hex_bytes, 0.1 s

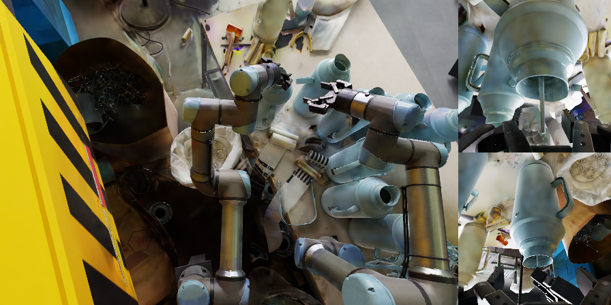R 357 767 422, -49 67 56, -76 0 -65, 87. L 268 802 522, 58 62 54, -68 0 73, 51. Camera 1782, 8 96 25, 100 -9 0

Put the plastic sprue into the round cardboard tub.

8008008008008008000067F78037FD800800800E05
